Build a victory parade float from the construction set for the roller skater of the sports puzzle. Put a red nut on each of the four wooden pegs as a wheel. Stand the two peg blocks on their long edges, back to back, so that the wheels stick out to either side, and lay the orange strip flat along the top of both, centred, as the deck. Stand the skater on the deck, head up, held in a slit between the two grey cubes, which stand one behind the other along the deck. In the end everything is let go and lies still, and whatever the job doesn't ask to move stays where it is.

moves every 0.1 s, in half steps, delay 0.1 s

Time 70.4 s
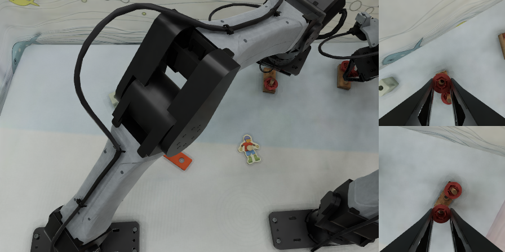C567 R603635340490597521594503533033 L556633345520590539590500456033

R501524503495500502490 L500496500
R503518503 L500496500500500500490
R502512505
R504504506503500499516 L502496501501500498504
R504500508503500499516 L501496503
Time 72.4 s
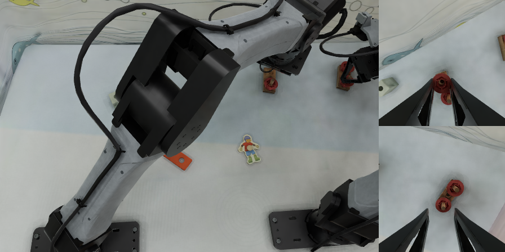C567 R602634339488598518594505533047 L556632346520590539590500456033

R508448514513500494500 L497516497
R508456512511500493500 L497520497497500503490
R507460511511500493500 L496520499
R507460511511500493500 L497518497497500503504
R507460511511500493500 L497518497
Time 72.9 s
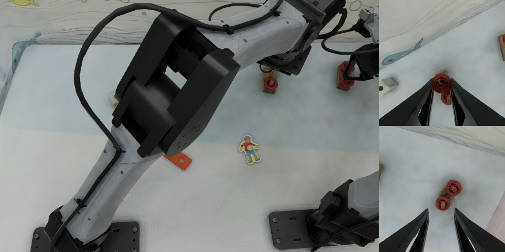C567 R602632339489597519594504533047 L556632346520590539590500456033

R507462511510500495500 L497518497497500503490
R507468511508500495500 L497518497
R504482506 L496518499497500503504
R502494501 L498512499
L496512499497500501490
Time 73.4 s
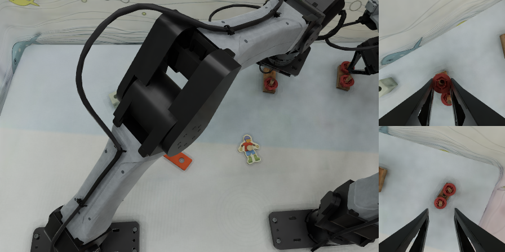C567 R603627341491597524594500534047 L556633346519590539590500456033

L498510499
L498510499497500501504
L496510499
L498510499499500502490
L499510497
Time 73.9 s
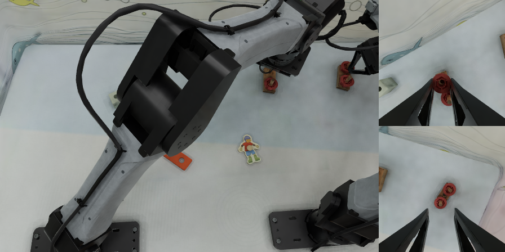C567 R603627341491597524594500534047 L556633346519590539590500456033

L496510499499500502504
L496510499
L499510497497500501490
L499510497
L499508497499500502504
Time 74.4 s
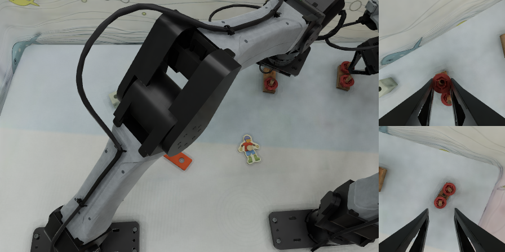C567 R603627341491597524594500533047 L556633346519590539590500456033

L500494500500500500500
L499480502501500496490
L501470503502500494490
L501462503505500493504
L504454501505500493500
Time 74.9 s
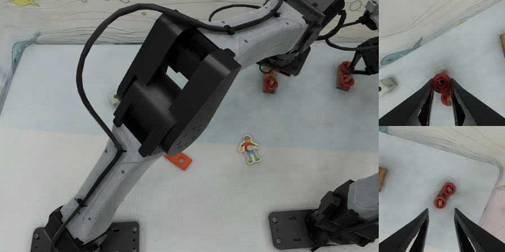C567 R603627341491597524594500533047 L556633346519590539590500456033

L504446501505500491490
L500444504503500491490
L497444507502500490504
L495444507498500489500
L497442507496502488490
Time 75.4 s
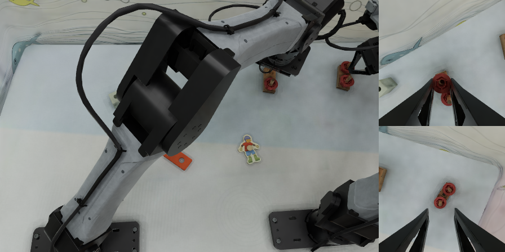C567 R603627341491597524594500533047 L556633346520590539590499456033

L499446508498502489490
L508446514504502489504
L511454511507502492500
L512460509508502495490
L514462509510502495490
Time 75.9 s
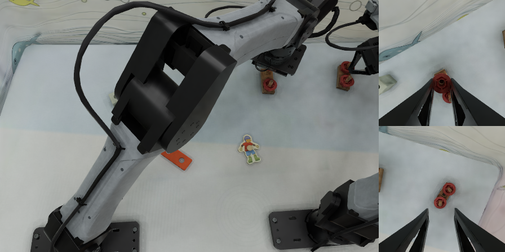C567 R603627341491597524594500533047 L554634344520592532590496456033

L514462507510502495504
L514462509512502496500
L515458510513502494490
L514454509513502494490
L512454507512502496504
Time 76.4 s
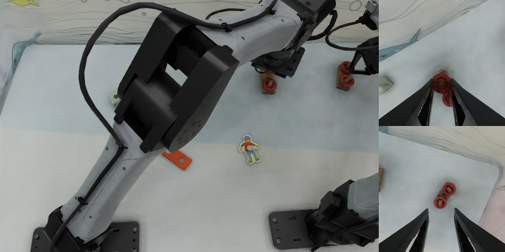C567 R603627341491597524594500533047 L554636345520593532590497456033

L511454506512502496500
L511454506510502495490
L511454506510502495490
L511456506510500495504
L510456508510500495500
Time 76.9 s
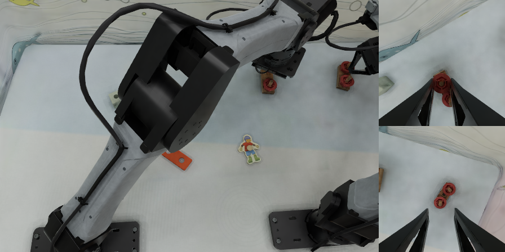C567 R603627341491597524594500533047 L554636345519592533589497455033

L508458507508500495490
L507458509507500494490
L505462508507500494504
L502472505504500495500
L499488502501500498490
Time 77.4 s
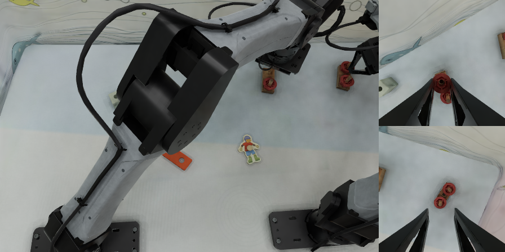C567 R603627341491597524594500534047 L556632345521591536589498455033

hold
L498508499497500501504
L498508499
L498508499497500501490
L496510499
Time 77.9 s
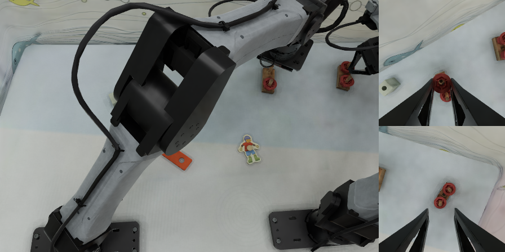C567 R603627341491597524594500534047 L556630346522590537589497454033

L497512497497500501504
L496512499
L496512499497500501490
L497512497
L500510496497500501504
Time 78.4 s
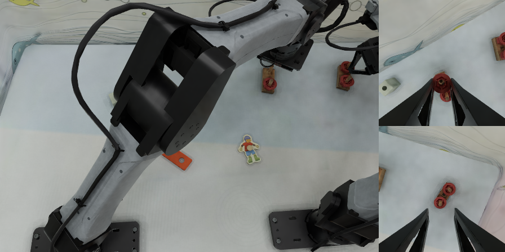C567 R603627341491597524594500534047 L556629346522590537589497454033

L499510497499500502500
L496510499503500503490
L494512498502498505490
L494514498502498507504
L496510499504498506500
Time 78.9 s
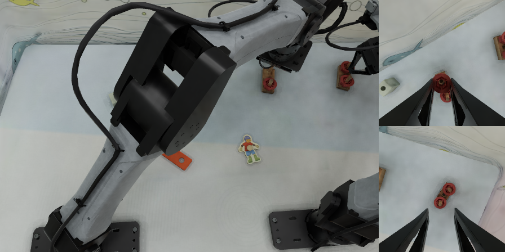C567 R603627341491597524594500534047 L556630346522590537589498454033

L496512499504498506490
L497512497502498505490
L499510497502500505504
L501508496
L501508496503500503490
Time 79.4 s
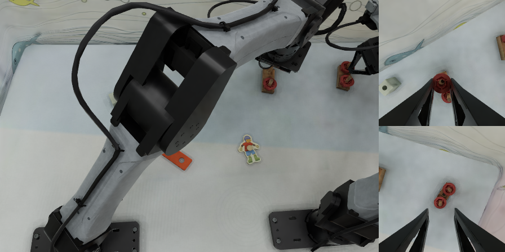C567 R603627341491597524594500534047 L555631346520590538589499455033

L501508496
L500508496501500503504
L499504497
L500502500499500502490
hold
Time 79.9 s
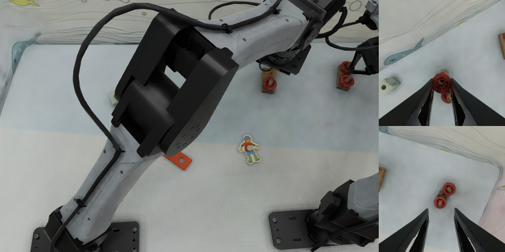C567 R603627341491597524594500534047 L555632345519590539589501455033

L500500500500500500504
L503500499
L503500499500500500490
hold
L503500499500500500504
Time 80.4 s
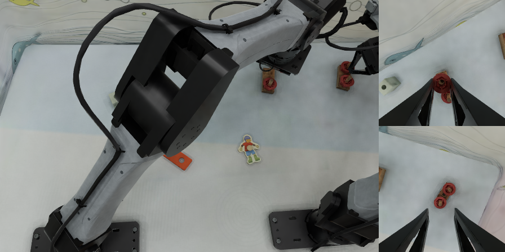C567 R603627341491597524594500534047 L555632345519590539589501455033

hold
L502500501500500500490
L500502500
L500504500499500502504
L500508500
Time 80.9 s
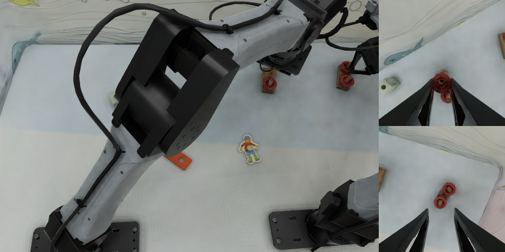C567 R603627341491597524594500534047 L555632345519590539589501455033

L500510500499500502490
L500512500
L500516500497500501504
L500518500
L500522500497500503490
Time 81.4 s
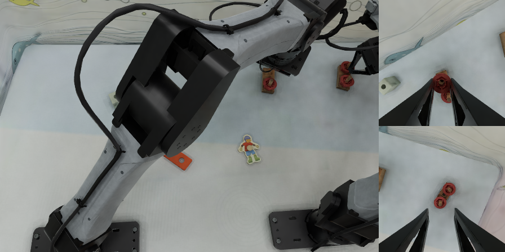C567 R603627341491597524594500534047 L555632345518590539589501455033

L500516500
L502512501499500502504
L502504501
L502502501500500500490
hold
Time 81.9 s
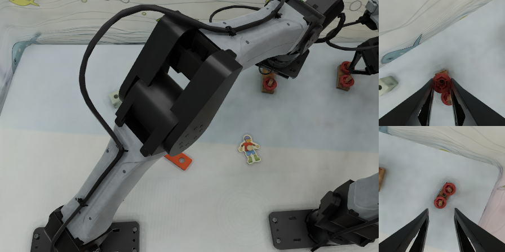C567 R603627341492597524594500534047 L555635345517591538589502455033

L501502503500500500504
hold
L501502503501500498490
hold
L502500501501500498504
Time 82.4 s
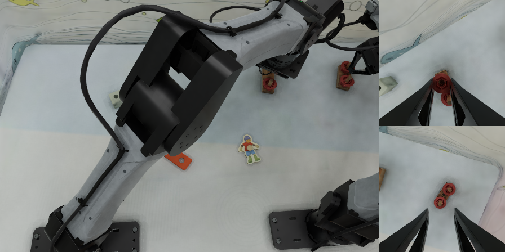C567 R603627341492597524594500534047 L555635345517591538589502455033

hold
L500500500500500500490
hold
L498500499498500499504
L500508500
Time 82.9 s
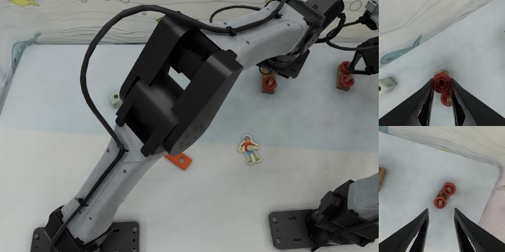C567 R603627341491597524594500534047 L555635345517591538589502455033

L500516500499500502490
L500522500
L498532499496500505504
L497532497496500505500
L497528497496500505490
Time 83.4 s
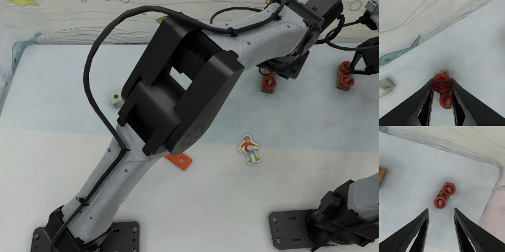C567 R603627341492597524594500534047 L556637345517591538589502455033

L498514499497500503516
L498508499499500502517
L500506500499500502511
hold
hold
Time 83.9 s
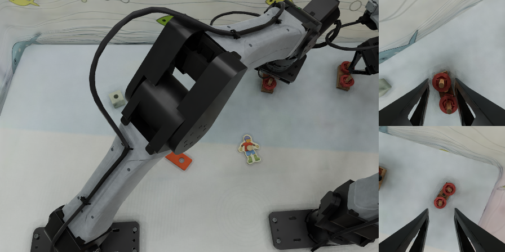C567 R603627341492597524594500534047 L555639345516592537589503455048

hold
L500484500501500498500
L500466500503500497500
L497436503506502496500
L495408507507502492500
L498388510513512488500
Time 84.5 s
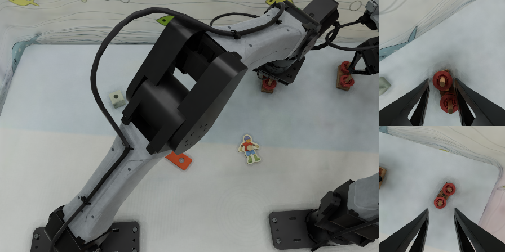C567 R603627341492597524594500534047 L554640344514593535589504454048

L502376511519522484500
L504386506519530484500
L496414499514532486500
L489444494511536489500
L486458493510540491500
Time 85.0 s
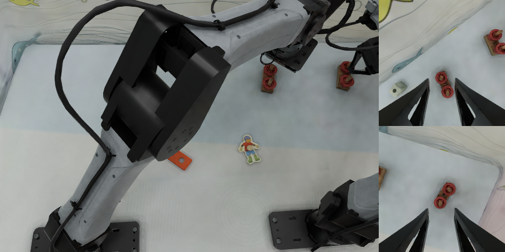C567 R603627341492597524594500534047 L556625345526587541582503443048

L486456491513546488505
L491450490514548486505
L492450486513552483508
L493454485513552483506
L494462483511554483509
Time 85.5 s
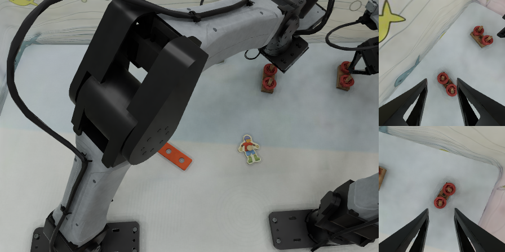C567 R603627341492597524594500534047 L555623346542582539565503424057

L494464481511554481506
L497466480512554479508
L498466478510556478506
L498468476508556478506
L498470476509556476500
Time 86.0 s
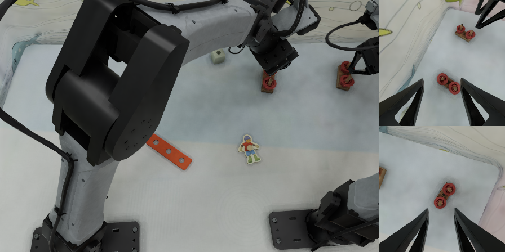C567 R603627341492597524594500534047 L554623345559576528540503408070

L498478476508556473500
L499486474505556474500
L499498474503554475500
L499514474500552477500
L499522478499548478500
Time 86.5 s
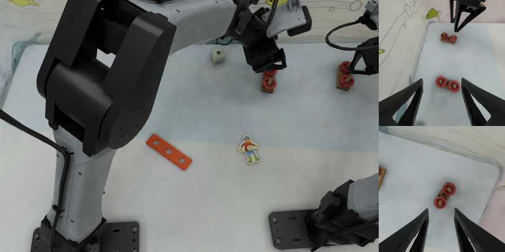C567 R603627341492597524594500534047 L553622344573567511511504401072

L502514484499540480500
L502496488503530482500
L503490491502522484500
L502490494501516485500
L499498497500512489500
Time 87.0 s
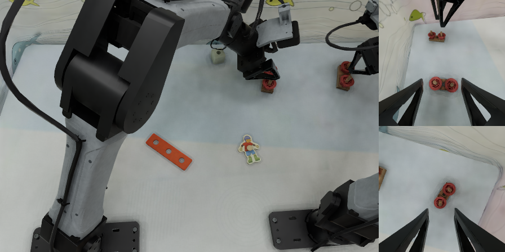C567 R603627341492597524594500534047 L554628342578563497494503400072

L496504499500510489500
L497502501500510489500
L497498501499508491500
L497494501499506491500
L497488503499506491500
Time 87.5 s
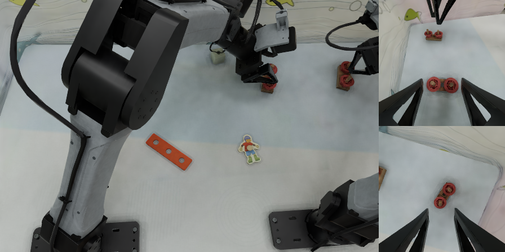C567 R603627341492597524594500534047 L554631341579561493489503401072

L497484503499504491500
L497484503499504491500
L497486503498504493500
L497486503498504493500
L497488503498502493500
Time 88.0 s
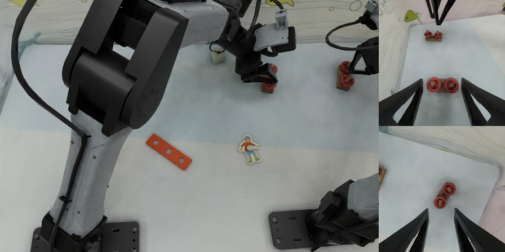C567 R603627341492597524594500534047 L554631342579560492488504401072

L498494499
L500498496
hold
hold
hold
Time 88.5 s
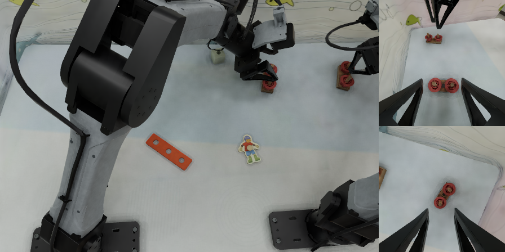C567 R603627341492597524594500534047 L554629342581558491487503401072

hold
L499502497
L497504497
L497502497
hold
hold
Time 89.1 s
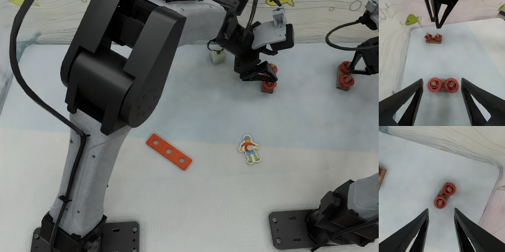C567 R603627341492597524594500534047 L554630342581558491487503401072

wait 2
R499500502494492498500 L500512500499502502500
R499500502491486497500 L503528499
R504502508486478491500 L506536496497504503500
R504512508481470489500 L509546493494506504500
R502518505476464485500 L508544490496508505500
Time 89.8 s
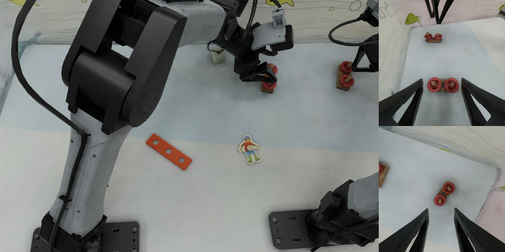C567 R603625341492598520592500539047 L554632342581558491487502401072

R504518506475460482500 L508532495499506502500
R505516508474458479508 L508512501
R507516509472456477508 L508506501
R510518508473454475509 L508506501
R511518506476454474506 L508508501
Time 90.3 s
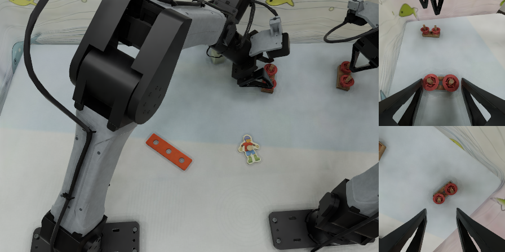C567 R602625342499600503580499560056 L553636341580560489486500401072

R512518507476454472511 L508508501
R511518504475454469509 L508506501
R512518507476454468507 L508506501
R512518507476454468500 L508500501
R514516507478456466500 L508494501
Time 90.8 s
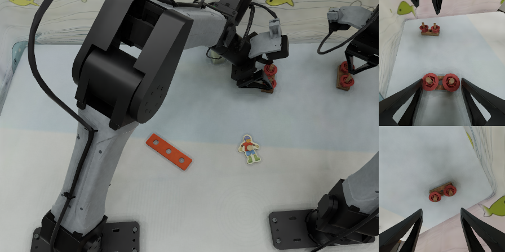C567 R603626343516599494559496580071 L553638341579560488485500401072

R515516506479456464500 L506494500
R514516503479458464500 L505496498
R513522499479458464500 L503500497
R510530491479464471500
R508530484479470475500
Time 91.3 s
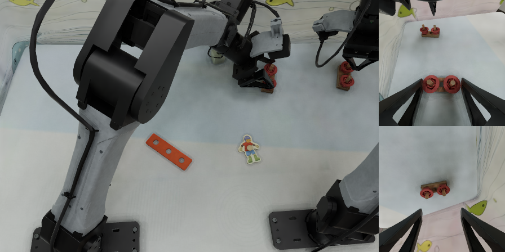C567 R604626347535594495538491592071 L554637341580559488484501401072

R508522484483482483500
R506518483485488488500
R503516486488494491500
R501516485489496494500
R499518487491496495500
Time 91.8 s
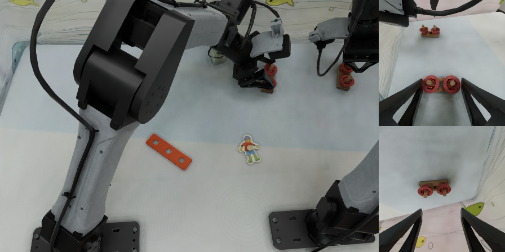C567 R605627346543590495526493596071 L554637341580559488484501401072

R499518487491496495500
R500516489493496497500
R500510494
R501508496
R501508498
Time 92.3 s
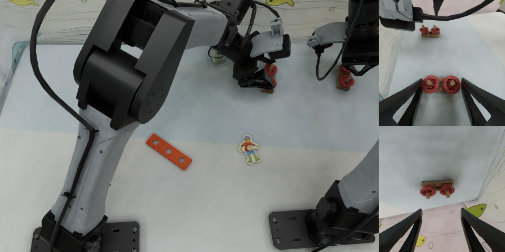C567 R605629345545589493524495597071 L554637341580559488484501401072

R501506498
R498506499
R498506499
hold
hold
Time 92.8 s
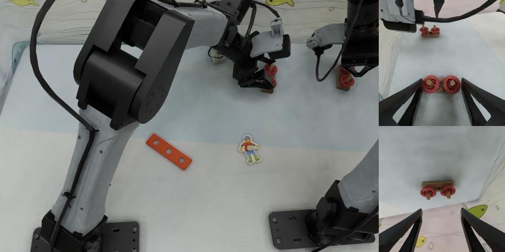C567 R605629344545589492524496597071 L554637341580559488484501401072

hold
hold
L500500500497500501470
L500500500497500501470
L500500500500500500486
L498498499500500500494
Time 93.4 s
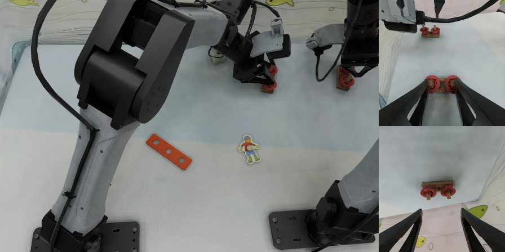C567 R605630344545589492524496597071 L554637341580559488484501401049

L498500499499500502494
L498500499499500502494
R501514498497502501500 L498484499501500498504
R501530498493502502500 L500468500505500498500
R500538496491502501500 L500452500506500496500
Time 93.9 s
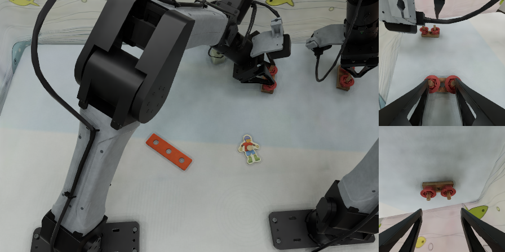C567 R605631344545589491524497597071 L554637341580559488484501401049

R500536496493502502500 L500434500508500495500
R501524498 L500410500511500493500
R501516498497502501500 L501388503514500490500
R501510498 L496388505518494492500
R501506498 L492398505517486496500
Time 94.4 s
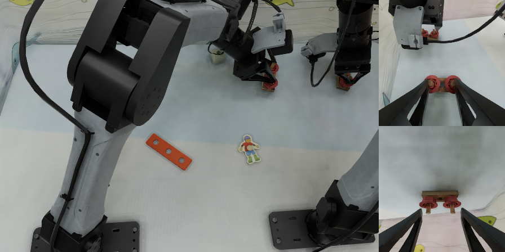C567 R605637344545589487524502597071 L554631340580559488484501401049

L481428499511476504500
L470462493506470513500
L463486490501462520500
L458492493501456522500
L455488496500452523500
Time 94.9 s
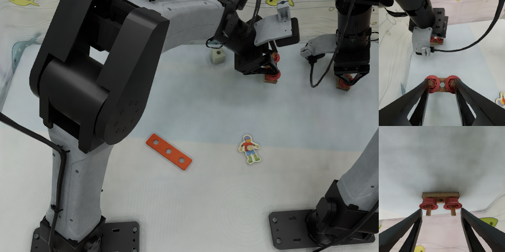C567 R605637344545589486524503597071 L551623339579562499494505400049

L454482498502448524500
L451482501502446524500
L448484502500444523500
L445486505497444525500
L442490502495442524500
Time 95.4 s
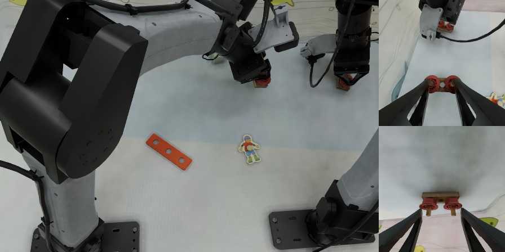C567 R605638344544589486525502597071 L543623336564575518523504403049

L442490502495442524500
L440490501495442524500
L442488502494442521500
L443484504495442519500
L444478507496442518500
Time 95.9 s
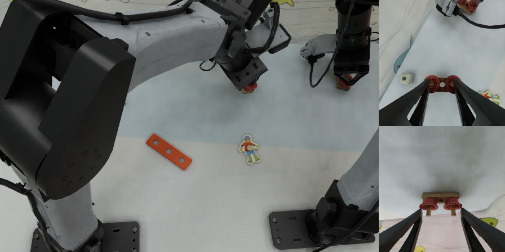C567 R605638344544589487525502597071 L535625333542587527551502414049

L449470511498442516500
L455462517499444515500
L458460521500444513500
L460468521500448511500
L464480521499454508500
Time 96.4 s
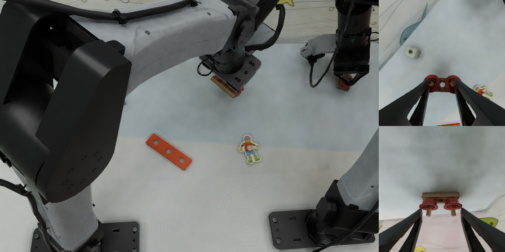C567 R605638344544589486525502597071 L527624330522594526574501433049

L468490518499460508500
L470496519499466508500
L470496519499468508500
L470494517499468508500
L468492516497466507500
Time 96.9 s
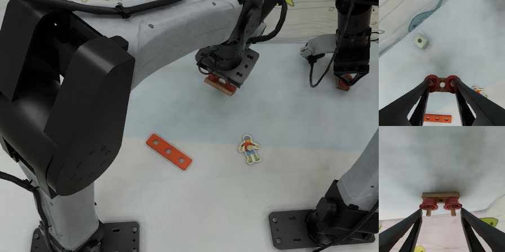C567 R605638344544589487525502597071 L523623330513596524585501448049

L470492517497470507500
L475492521502476505500
L479494522507484505500
L480494520507488505500
L480494518507490505500
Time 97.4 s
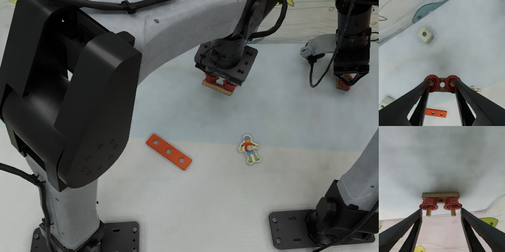C567 R605638344544589486525502597071 L522623329509597521590501457049

L480494518507490505500
L480494518507492505500
L483494517507494505500
L489494511505496504500
L495494507
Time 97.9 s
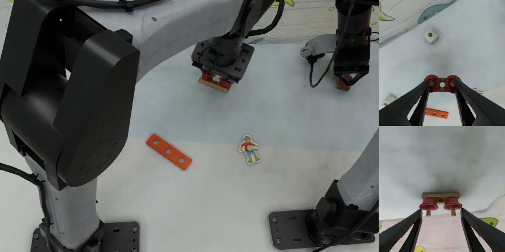C567 R605638344544589486525502597071 L520623331506597523592504460049

L499496504
hold
hold
hold
L491500497491486501500
L481502495484472503500
